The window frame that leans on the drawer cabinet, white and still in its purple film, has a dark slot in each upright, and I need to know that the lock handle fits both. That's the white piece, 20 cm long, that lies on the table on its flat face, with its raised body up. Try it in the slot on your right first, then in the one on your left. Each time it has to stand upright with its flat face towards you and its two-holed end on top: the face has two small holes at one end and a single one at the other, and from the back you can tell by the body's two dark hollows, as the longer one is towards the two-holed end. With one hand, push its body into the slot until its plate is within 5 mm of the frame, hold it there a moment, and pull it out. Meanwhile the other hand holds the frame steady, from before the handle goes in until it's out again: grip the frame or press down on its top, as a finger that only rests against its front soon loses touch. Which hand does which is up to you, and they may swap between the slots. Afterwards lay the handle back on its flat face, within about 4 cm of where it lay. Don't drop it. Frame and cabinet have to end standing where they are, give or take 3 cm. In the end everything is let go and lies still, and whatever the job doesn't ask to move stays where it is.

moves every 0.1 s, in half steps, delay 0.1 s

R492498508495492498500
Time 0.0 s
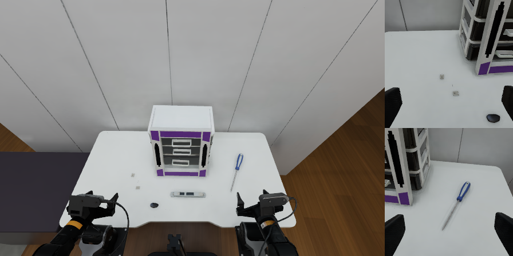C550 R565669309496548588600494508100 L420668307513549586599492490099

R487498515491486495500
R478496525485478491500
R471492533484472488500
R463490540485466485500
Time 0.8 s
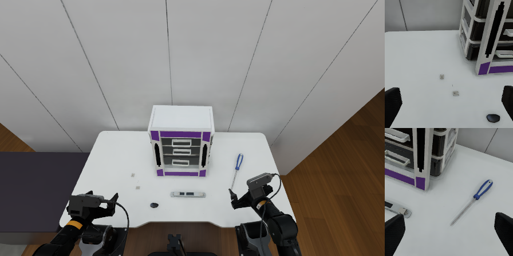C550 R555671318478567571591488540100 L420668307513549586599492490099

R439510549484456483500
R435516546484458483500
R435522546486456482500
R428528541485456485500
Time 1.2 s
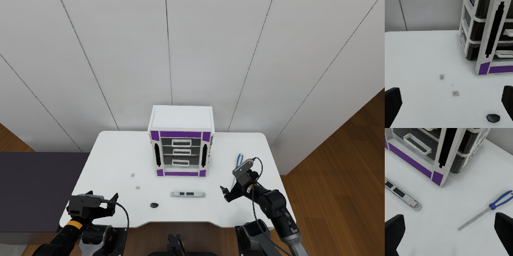C550 R545675325469578555577487562100 L420668307513549586599492490099

R427534537486456484500
R448522525493470490500
R446526522493470490461
R440532522491468489461
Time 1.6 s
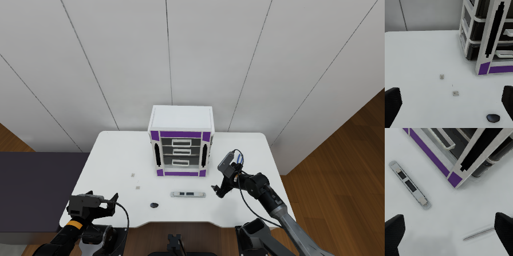C550 R536680328466584542563487577085 L420668307513549586599492490099

R447528519491472491476
R446534515491472491495
R440542513490468491500
R444536512492472492500
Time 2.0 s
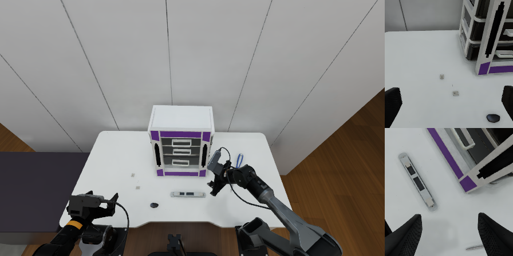C550 R527688330466590529548491587061 L420668307513549586599492490099

R442542508492470492500
R439550505491468491500
R444548503493470490500
R445552498493470490500
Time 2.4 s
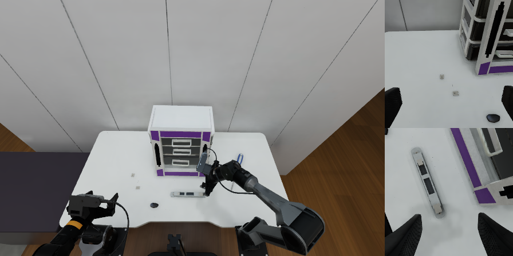C550 R519696330467593517533494594061 L420668307513549586599492490099

R446552496492472492500
R449550494492472492500
R466532498496482495500
R471526498498484496500
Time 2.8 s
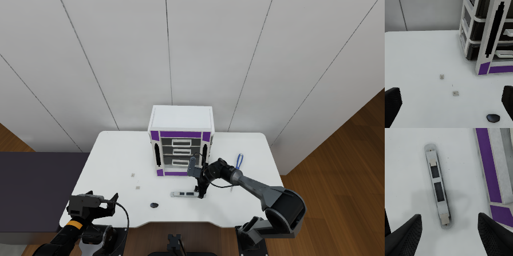C550 R512704328471595507519498598061 L420668307513549586599492490099

R472526497498486496500
R472526497498486496500
R479520498499490498500
R482516499499490498500
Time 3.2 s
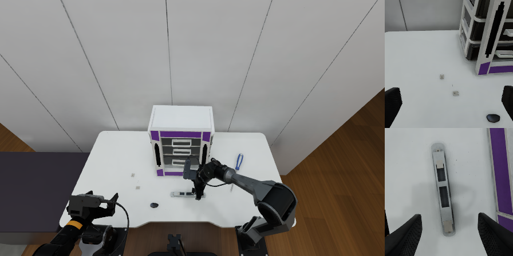C550 R509708327473596504513500599061 L420668307513549586599492490099

R482516499499490498500
R482516499499492498500
R484516498497492499500
R484514498498492501500
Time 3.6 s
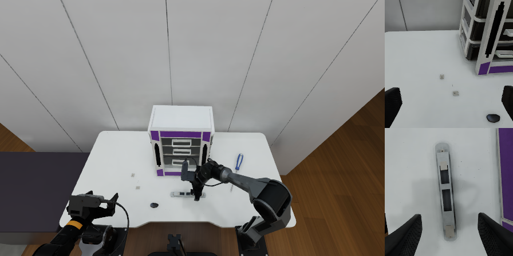C550 R507711326474597502510501600061 L420668307513549586599492490099

R484514498500492500500
R487510499500494500500
R489506500
R492502501
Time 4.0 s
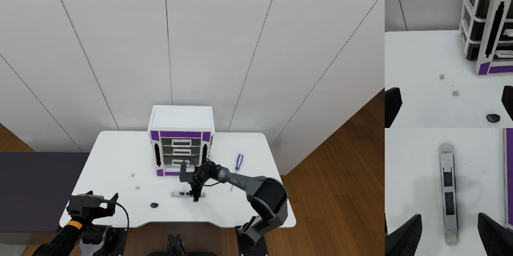C550 R506713326474597500507502600061 L420668307513549586599492490099

R493502503
R493502503
R495502502
R495500502
R495502502
R495502502
R495500502
R495500502
R495502502
R495502502
R488516503501496502500
R484530503
R477554502501492502500
R476574500500492500500
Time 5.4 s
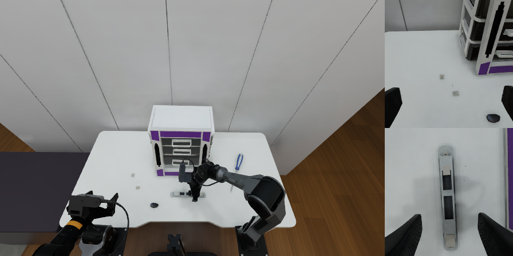C550 R504716327473596500506502600061 L420668307513549586599492490099

R483578497502492499500 L496502506501502506500
R489572496 L494504511499504513500
R494554496 L489506525498508525500
R497542497 L486506537498512534500
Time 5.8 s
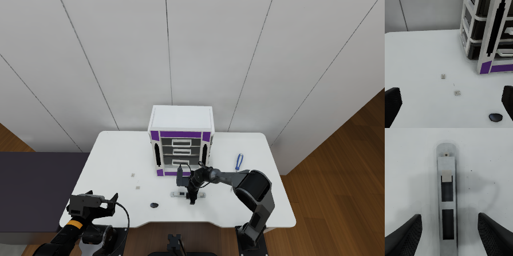C550 R502727326474596500504501600061 L420669308512550586599498488099

R499534498 L486508543498516540500
R503532497 L487510545498518545500
R503524497 L489510544499520547500
R503516497 L493512543500522544500
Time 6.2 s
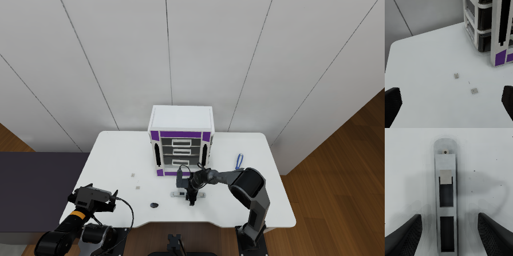C550 R501731326473596500503501600061 L418671315507555583595521478099

R503510497 L497510543502522543500
R503508497 L500508544502524543500
R505508496499498498460 L505502546506526543500
R505508496499498498460 L508498547508526542500
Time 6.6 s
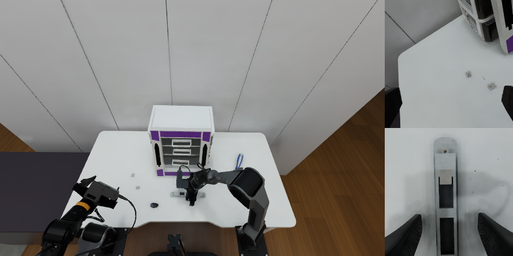C550 R501732326473596500503501600046 L417672321505556583584543466099

R505508496499498498460 L515494548512528541500
R505508496499498498474 L522490549514528537500
R500488496497498499482 L528486549518530536500
R498470496497498499482 L534482546520532535500
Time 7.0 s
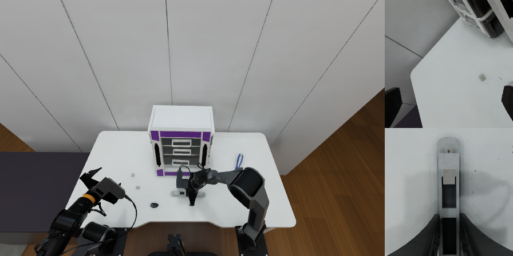C550 R501732326473596500503501600020 L420671328506551586566562458099

R497442497495506502482 L537482543520530530500
R492416501494514507490 L539480538520528526500
R489416505495516509490 L535484530517524519500
R486418504490524513490 L541480528520526520500
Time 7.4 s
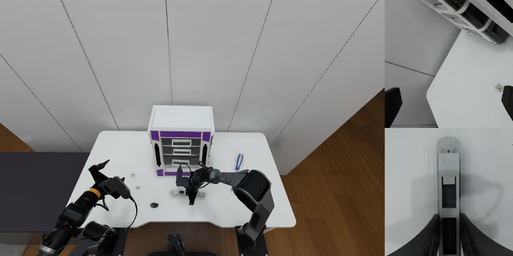C550 R500722325471596498508504600019 L425668334512543589548576457099

R487418506486534517490 L548478529522530521500
R485416505484540523490 L559474529527534521500
R480414504481542526490 L564472526529536522500
R477416503479540527490 L570470519530536519500
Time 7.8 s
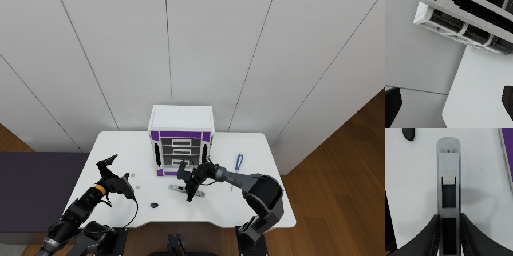C550 R499711325462592497525514596019 L433665339523533591531586461099

R477416502480540529490 L573468516530538517500
R475414502478538529490 L574468509531538515500
R475412502478538529490 L576468503532538512500
R476410504477536532490 L576468495533538510500
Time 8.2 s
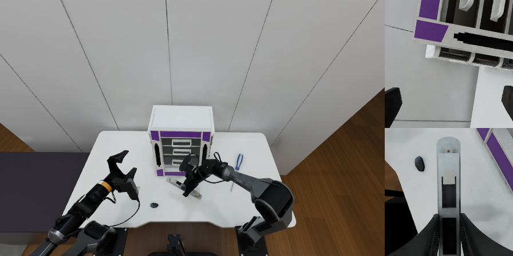C550 R495697325446584496544532584019 L446659340541519589513596474099

R477408503478536534490 L578466489532538508500
R479404503476532535490 L577466481532538508500
R478400501476532535490 L575468477531538506500
R480396500477530537490 L574470469531538501461
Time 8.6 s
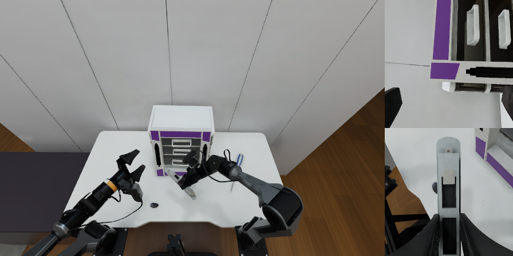C550 R492686326434575498552548571020 L456654338556507582505599488099

R482392499475528537490 L573470463531540501461
R484388498476526539490 L571472458530540500476
R488388497476524539490 L567472453530538498495
R490414498484516529490 L547482464521528497500
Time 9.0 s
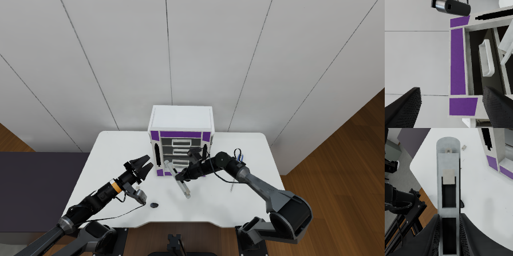C550 R489671327420561500551567555020 L468650332573495568503600505061

R494414496484512529490 L542484462519526498500
R495406493483512531490 L544484456520530496500
R497414493487510530490 L538486461516526497500
R499408492487510530490 L536486458517526495500
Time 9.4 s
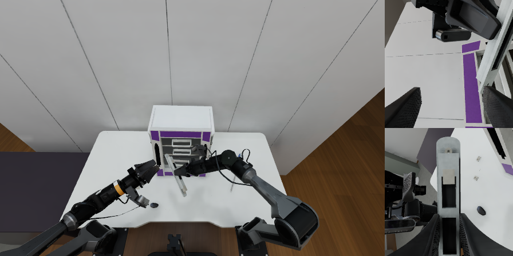C550 R489660326413549502545578544020 L474647325582486556506599516061

R500410491487510530490 L533486457517526495500
R502412490487508530490 L531488458515526495500
R500432491492504521490 L519492470509518496500
R500440491495502518490 L515494474507514497500
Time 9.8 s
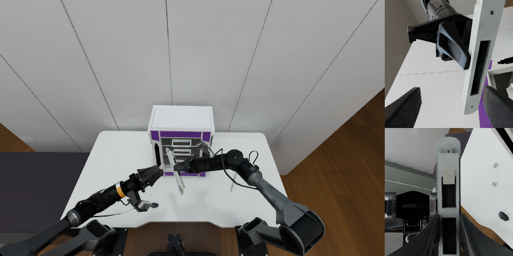C550 R489650326407537504536586535020 L478645319588480543510597524061

R502444490497502517490 L514496476507514495500
R502444490497502517490 L514496478505514496500
R502446490497502517490 L513496479505512496500
R503454492498500514490 L511498484503508497500
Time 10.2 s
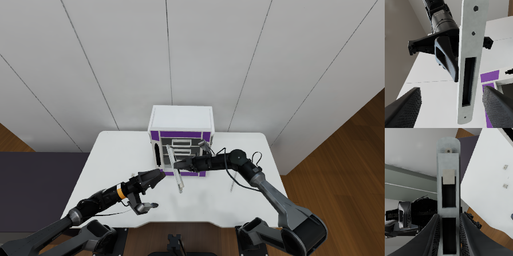C550 R489644326405532505532589532020 L480644316590477537514595527061

R503458492499500512490 L510498487504508498500
R502458490499500512490 L508500488501508497500
R502458490499500512490 L506498489501508497500
R503456492499500513490 L506498489501508497500
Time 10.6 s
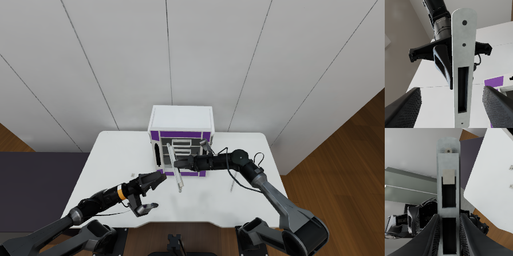C550 R489642325404528506529591529020 L481643314591475533515595529061

R503462492500498511490 L505500491501506497500
R503466492501498508490 L505500496
R503472492502498505490
R501474493502498505490
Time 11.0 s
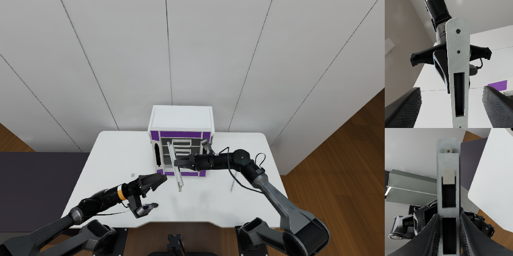C550 R490640325404526506527592528020 L481643312592474531516594530061

R501476493502498505490
R501476493504498505490
R501476493504498505490
R501476493502498505490
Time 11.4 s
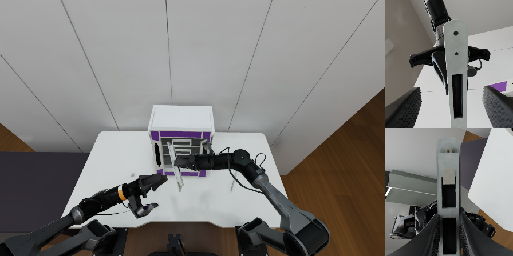C550 R490640325404526506527592528020 L482643312592475530516594530061

R501476493502498505490
R501476493504498505490
R501476493504498505490
R501476493502498505490
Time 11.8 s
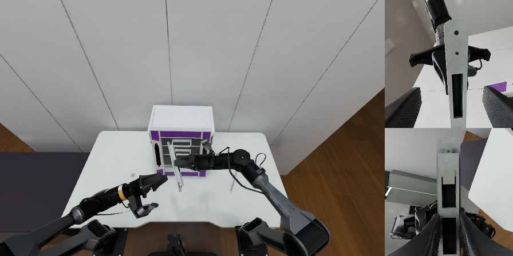C550 R490639325404526506527592528020 L482643312592474530517594529061

R501476493502498505490
R501476493502498505490
R501476493504498505490 L511500504497502499500
R501476493504498505490 L523500507496502495500
R499480494 L530498509498502495500
R500484496 L531492510
R500486496 L526488510502500495500
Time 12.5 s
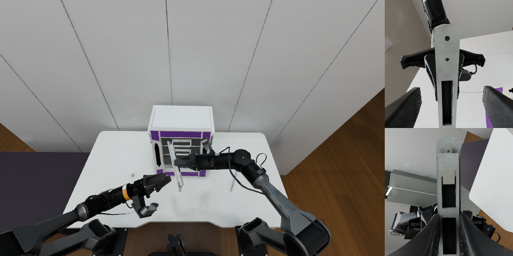C550 R490638325403525506526592529020 L486645313592475530518595524061

R500486496 L522488510502500495500
R500486496 L518488507504502494500
R500486496 L512486503505500496500
R500486496 L512484503507500495500
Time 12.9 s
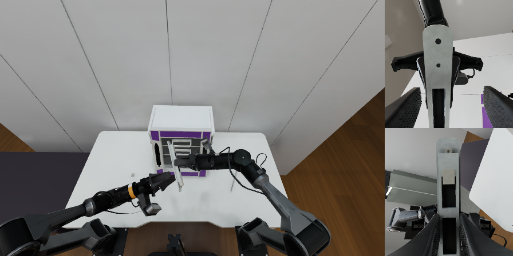C550 R490638325403525506526592529020 L490646314592474529520595523061

R500488496 L513484505507500495500
R501492497 L516484506507502495500
R501496497 L511484504507502495500
L505484502505500496500
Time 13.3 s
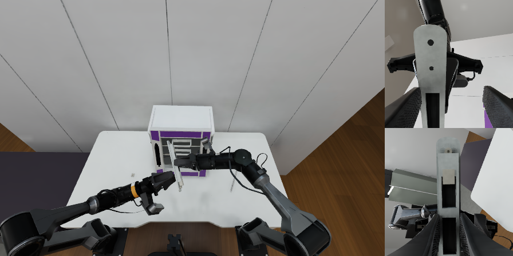C550 R490637324403524506525592529020 L492645315592472528522595524061

L503486501
L501488502
L501490502
L501490502
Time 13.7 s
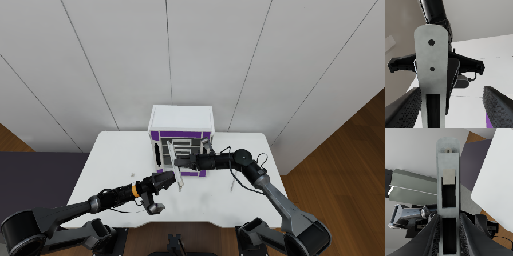C550 R490637324403524506525592530020 L492645315591471528523594524061

L501490502
L501490502
L501490502
L501490502
L500492500
L500494500
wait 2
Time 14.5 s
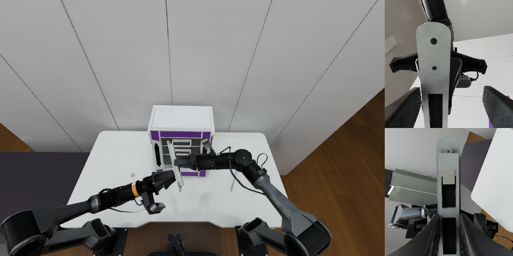C550 R490637324403524506525592530020 L492644315591470528523594525061

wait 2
L500490496503500501500
L499484494505498502500
L499480492505498502500
L498480490506498504500
L498486495
